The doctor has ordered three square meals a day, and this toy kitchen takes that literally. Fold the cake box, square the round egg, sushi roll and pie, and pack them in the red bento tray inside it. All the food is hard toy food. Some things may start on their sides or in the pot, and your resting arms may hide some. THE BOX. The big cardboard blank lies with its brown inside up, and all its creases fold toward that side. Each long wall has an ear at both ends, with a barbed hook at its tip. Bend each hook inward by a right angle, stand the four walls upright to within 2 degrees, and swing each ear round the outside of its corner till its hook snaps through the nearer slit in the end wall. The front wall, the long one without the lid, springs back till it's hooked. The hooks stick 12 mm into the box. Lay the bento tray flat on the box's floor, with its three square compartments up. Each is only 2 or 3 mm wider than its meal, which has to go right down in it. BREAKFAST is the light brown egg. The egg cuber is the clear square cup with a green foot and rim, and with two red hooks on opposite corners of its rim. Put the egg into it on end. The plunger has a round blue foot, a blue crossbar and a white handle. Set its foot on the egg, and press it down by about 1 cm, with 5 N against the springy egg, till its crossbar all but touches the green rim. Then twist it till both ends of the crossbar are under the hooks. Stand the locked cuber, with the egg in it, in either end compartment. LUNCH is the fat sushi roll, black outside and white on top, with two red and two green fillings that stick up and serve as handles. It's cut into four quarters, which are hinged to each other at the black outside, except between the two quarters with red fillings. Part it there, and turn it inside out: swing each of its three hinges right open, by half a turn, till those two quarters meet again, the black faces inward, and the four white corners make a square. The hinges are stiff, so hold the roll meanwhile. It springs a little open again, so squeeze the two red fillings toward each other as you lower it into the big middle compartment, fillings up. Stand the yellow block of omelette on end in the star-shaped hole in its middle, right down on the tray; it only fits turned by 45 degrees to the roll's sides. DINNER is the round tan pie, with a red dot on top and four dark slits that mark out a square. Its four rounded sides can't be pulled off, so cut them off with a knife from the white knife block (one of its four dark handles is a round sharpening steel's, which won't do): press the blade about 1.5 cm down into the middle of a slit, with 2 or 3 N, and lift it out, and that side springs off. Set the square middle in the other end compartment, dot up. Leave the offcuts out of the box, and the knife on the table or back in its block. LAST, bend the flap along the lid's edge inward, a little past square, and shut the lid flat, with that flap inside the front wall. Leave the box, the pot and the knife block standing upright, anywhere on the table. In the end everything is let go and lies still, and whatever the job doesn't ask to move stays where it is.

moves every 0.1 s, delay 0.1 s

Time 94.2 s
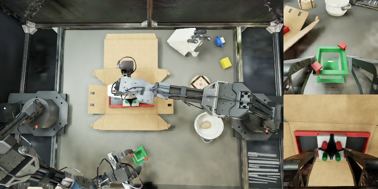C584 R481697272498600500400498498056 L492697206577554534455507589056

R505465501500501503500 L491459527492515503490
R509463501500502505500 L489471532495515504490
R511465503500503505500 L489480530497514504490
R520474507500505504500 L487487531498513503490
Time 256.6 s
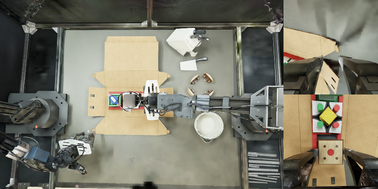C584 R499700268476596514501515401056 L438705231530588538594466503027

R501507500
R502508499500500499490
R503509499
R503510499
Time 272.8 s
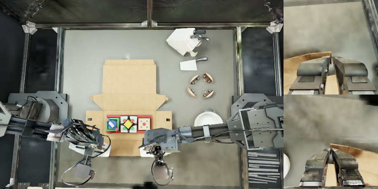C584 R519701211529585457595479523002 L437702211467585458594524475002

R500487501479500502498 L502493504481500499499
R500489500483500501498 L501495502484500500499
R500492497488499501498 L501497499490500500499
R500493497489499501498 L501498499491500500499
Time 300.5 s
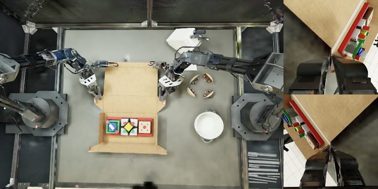C584 R515707267458563435439427469003 L446707267541558429449578535003

R499498499
R499498500
R498498500
R499498500
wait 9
R501498496507502497498 L501496498507498503498
R503497493514503495498 L501493496514496505498
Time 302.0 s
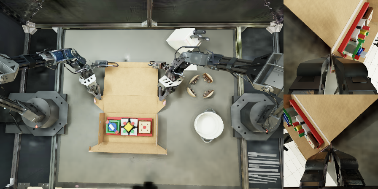C584 R515706267459565436439428467003 L446706267541560431448577536002

R502495491518503494498 L501491493519495507499
R502496491519503493498 L501492492520494508499
R502497490519504493498 L501492492520494507499
R502498490520504494498 L502493492520494506499
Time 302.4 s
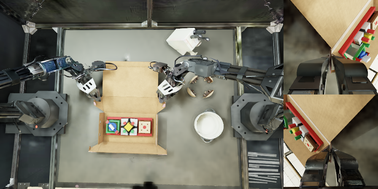C584 R515702264461580455432442455003 L447703264538577450438562548002

R503499491520504494498 L501494491520494506499
R502499492521504494498 L502495492521494505499
R503501493521504494498 L502496492521494505499
R503502494521504495498 L501497493521494505499
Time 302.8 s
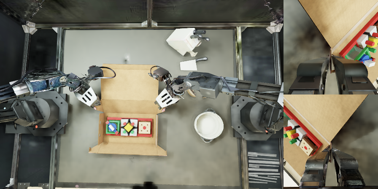C584 R514699260465591477425458448003 L447700260536589472429545554002

R503502495522502496498 L501498492522496503499
R503503495523501497498 L501499493523499502499
R504504496523499498498 L501499493523502500499
R504504497524498498498 L500501493523503501499
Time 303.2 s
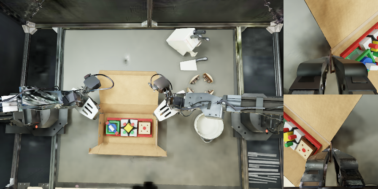C584 R514697255466594501422473443003 L447698256534594497424529558002

R503506496524498497498 L502501492524503500499
R501507497524498497498 L504501492524504500499
R501508501518498497498 L504502497518504501499
R500509502516499497498 L504503498517504501499
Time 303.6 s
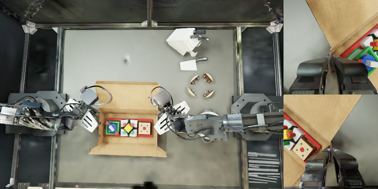C584 R514696251466591523423487437003 L447697252535592518425516564002

R500509503516500497498 L504503498516502501499
R501508502516499497498 L504503496516502501499
R501508504512499497498 L505502498513502501499
R501507504512499498498 L503503499512502501499
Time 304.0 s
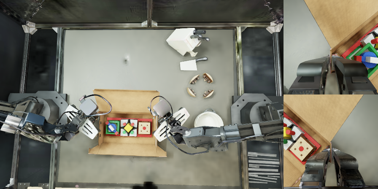C584 R514696249467588535423496436003 L447698250534589531425506566002

R501506504512501498498 L502504499512502500499
R500505504514501498498 L501504499514502501499
R500504503514501498498 L500504500514501501499
R500504505510501499498 L500505502511501501499
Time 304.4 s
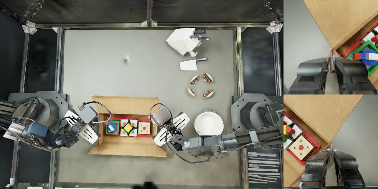C584 R514696247467583545423504436003 L446698248536584540426499567002

R500505507507500499498 L500505504507501501499
R500506509505500498498 L501505505505500502499
R500506509504501498498 L501505505504500502499
R500506509504501498498 L501505505504500502499
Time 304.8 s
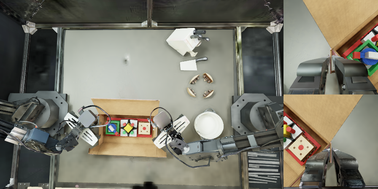C584 R514695247467582547423506436003 L447697248536583543426497567002

R500506509504501498498 L501505505503500502499
R501505508503500499498 L501504503
R500502506 L500502502
R500502505 L500502502
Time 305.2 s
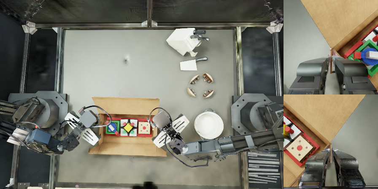C584 R514697248468581549423508436003 L446698249535582545426495567003

R500502503 L501501502
R501501502
R501501502
hold
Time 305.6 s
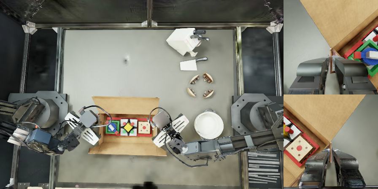C584 R513697248467580550423509436003 L446699249534582545426495567003

hold
hold
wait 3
R502500502500500500514 L500500502501501499514
R503500503500501500507 L498499503501501499508
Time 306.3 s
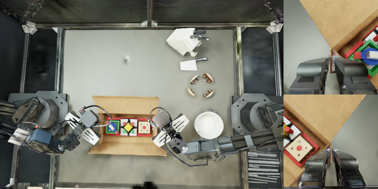C584 R514697249467580550424509436006 L446699249534582545426494567005

R503499502 L498499502500501499505
R501499498
R501498497
R501499498 L499498499
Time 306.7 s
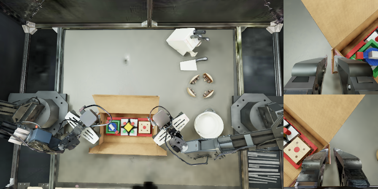C584 R514697250468580551423510436010 L446699250534582546426493567011

R501498497 L499498499
R501498498
R502499498
R500500498
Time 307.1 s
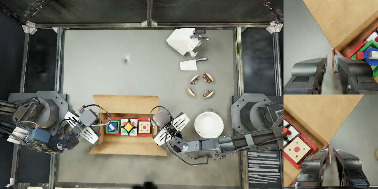C584 R514697250468580551423509437010 L446699250535582545426494567011

hold
hold
R499483495499498501500 L500487496500501500500
R498466493497497503500 L500472492499502500500
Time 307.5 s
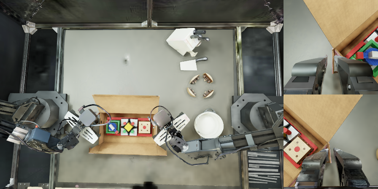C584 R515696249468581550423509437010 L445698250535582545426494567011

R502473494496490501500 L497478494497509501500
R505489496495483498500 L494491498495516502500
R507503500495479497500 L493501501494520503500
R507506503495479497500 L493504503495520503500
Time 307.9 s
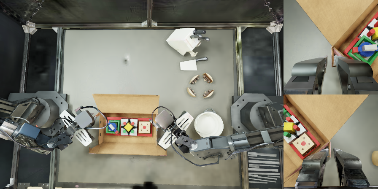C584 R516690248461583540436507424010 L443693249540585535440495580011

R506504501496478499500 L493503503495520501500
R506504500496478500500 L494503502495520500500
R506504499496478501500 L494503501495520499500
R505504500496479502500 L495503501495520499500
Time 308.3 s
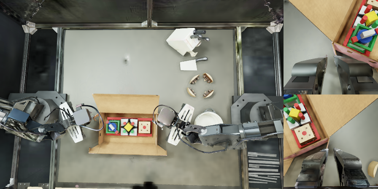C584 R519691249453585524460504408010 L441694249546587519465498594011

R505504499496479503500 L494503501496520498500
R505505500496479503500 L495503502496519497500
R503519499497487502500 L497514501496511497500
R501531499498496500500 L501523500497502498500
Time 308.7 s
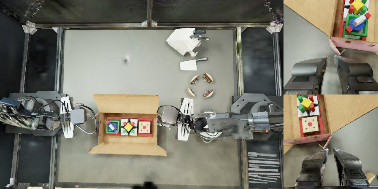C584 R521692250446584510483501401010 L438696250551586504488502599011

R499528497 L502520498
R500519497 L501512498
R500510498 L501504498
R493505493499499499500 L508500493499501500500
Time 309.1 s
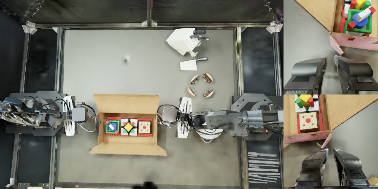C584 R521698250446584509484501401010 L438700250552585504488503599011

R487502489499498500500 L513499488499502501500
R487500489 L512498489
R486500487500495500500 L515496489499504499500
R485502487500494500500 L517496488499505498500
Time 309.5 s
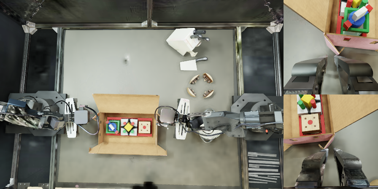C584 R518698248447584508486500401010 L440702248551586503491502600011

R487502487499495500500 L516495490499504498500
R487501489499495500500 L515495491499504499500
R487501490499495501500 L516495493499504499500
R488502491499496501500 L515495494499503498500
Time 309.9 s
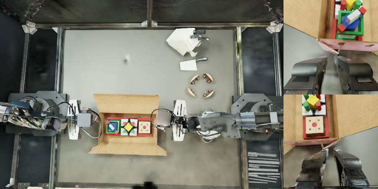C584 R515698246447584505491501400010 L443702245550586500497502600011

R488501493499496501500 L513496496498502498500
R488501494499496500500 L513496497
R488501495499497501500 L514496498498501499500
R491504496499499500500 L513497499
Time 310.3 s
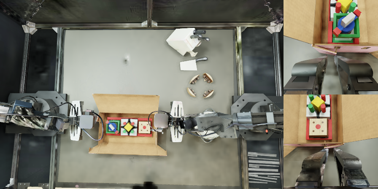C584 R513698245447584503495500400010 L445702244550586497501503600011

R493506498500499499500 L511497500
R493505498 L509497500
R493503498 L509496501
R493500498 L509495501
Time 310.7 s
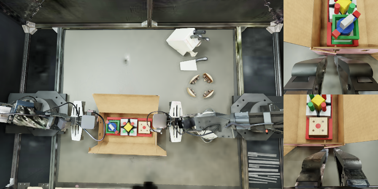C584 R513699245448585503496501400010 L445702244550587497501503600011

R494500498 L508495501
R494501498 L509495501
R493500498 L508496500
R494500498 L506496499
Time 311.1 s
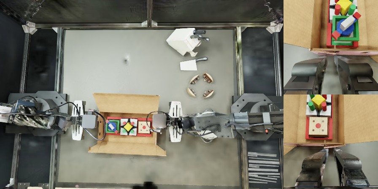C584 R513700244448585503496501400010 L446702244550586497500504600011

R496500499 L503497499
R498499499 L503498499
R498499499 L502498499
R498499499 L502498499
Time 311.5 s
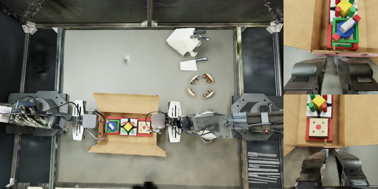C584 R512700244448585502496501400010 L447702244550586497499504600011

R498499499 L502498499
R498499499 L502498499
R498499499 L502498499
L502498499
L502498499
R498499499 L502498499
L502498499
R498499499 L502498499
R511489499 L489489498
R525479498 L475480498500501498500
R520477488503495497500 L479480489504507503500
R511484479506489491500 L486488481508512510500
R503491474508485488500 L493495477510515514500
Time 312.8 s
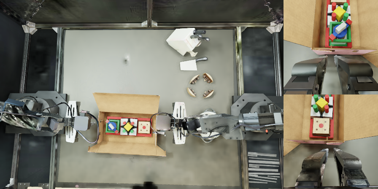C584 R516693241449586502502504400010 L444693241551586496506501600011

R501494475508484487500 L495500477510517515500
R501499476507484486540 L495503479510517515540
R500499476507484487540 L495504479510517514540
R500500476507483487533 L495505478509518514533
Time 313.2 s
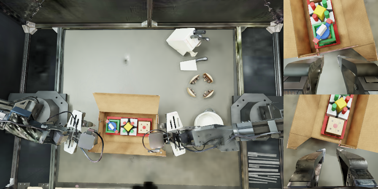C584 R514690233461592501523511403042 L445691233538593497528492596042

R501501475506483487514 L495505478508518514515
R500501475505483487505 L494506479507518514505
R500500475505483487500 L494506479507518514500
R500501475505482487500 L494505478506518514500
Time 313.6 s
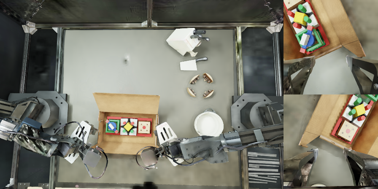C584 R512690224474597501545513412055 L446691224525597497551489585056

R501500475504482487500 L494504478505518514500
R501499477503483488500 L493504480504517513500
R502499480502486489500 L493504483504515512500
R503499483501489490500 L492503486503512510500
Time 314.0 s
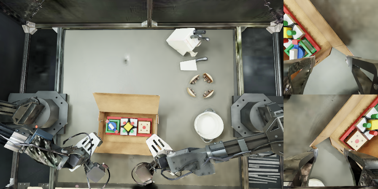C584 R510690216486599501564510424055 L446691217512599498569493572056

R504499489501493494500 L492503492502508507500
R504499492501494495500 L492503494502506506500
R504500492500494495500 L492503495502506507500
R504500492500494494500 L491503494502506507500
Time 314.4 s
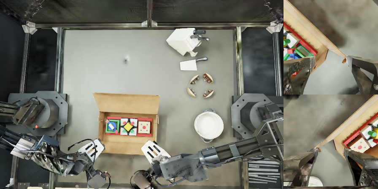C584 R509691212492600501571506430055 L447691214506600499576496565056

R504500493500495494500 L491504495502506506500
R504499492501495495500 L491504495501506506500
R504499492501494495500 L490504495502506507500
R505500493501495495500 L491503496502505506500
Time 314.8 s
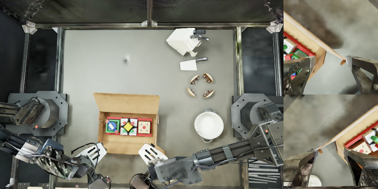C584 R508691210497600501576503435055 L447692211502600499580499560056

R506499495500497497500 L491502498501503505500
R506498497 L491501500501502503500
R504497499 L490502502501501503500
R505498498 L491502502501501503500
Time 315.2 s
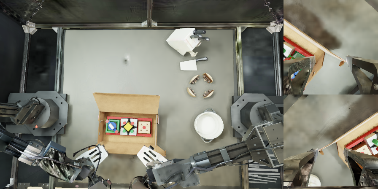C584 R509692209498600501577502436055 L447692210500600499581500558056

R505498499 L490502502501501503500
R506498499 L492502502
R505498499 L493501502
R503498500 L495501502
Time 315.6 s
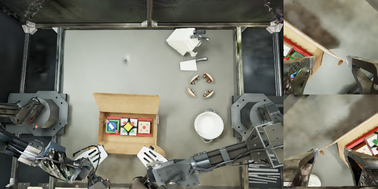C584 R509691209499600501577501437055 L446692210498600500582502558056

R502498500 L497501502
R502498500
R502498500
R501497501
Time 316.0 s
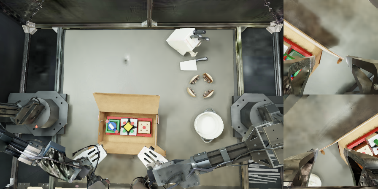C584 R510692209499600501577501437055 L445693211497600500582502557056

R500498501
hold
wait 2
R502510501501500498500 L498508501501500501500
R504519502501500497500 L496517502
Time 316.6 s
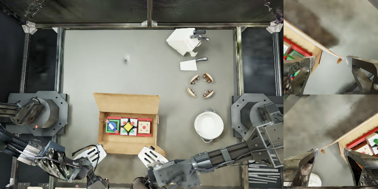C584 R510691209499600501577501437056 L445693211498600500582502557056

R503523501 L497520502
R501525501 L498521501
R499521500500500499500 L501518500
R496517500500500501500 L503514498500500500500
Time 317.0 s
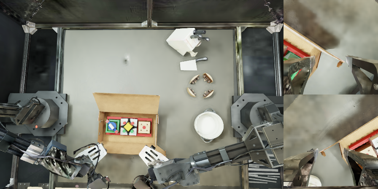C584 R510696209500600501578501437056 L444698211498600500582502557056

R497513499 L502510499
R499510501 L501507500
R501509501 L499505501
R500509501 L499504501
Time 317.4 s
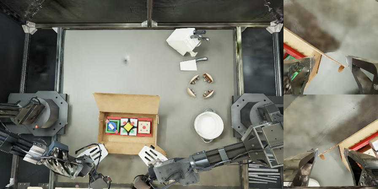C584 R510697208498600500578501437056 L445699210499600499582501557056

R502508508501499498500 L498504509502501502500
R505507515501497497500 L496503516502503502500
R504506517501497498493 L497502517502503502493
R501503516500498499493 L500500516501502500493
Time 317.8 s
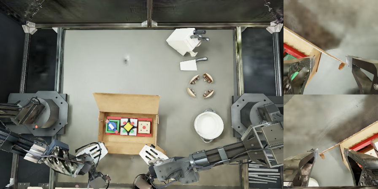C584 R511698210500600500580500440054 L444700213497600501584502554054

R500502517501499500495 L501500514500501500495
R498503520501500500500 L502500514500501500500
R499504521501499499491 L503501514500502500491
R498506522501498499491 L503501513500503499491
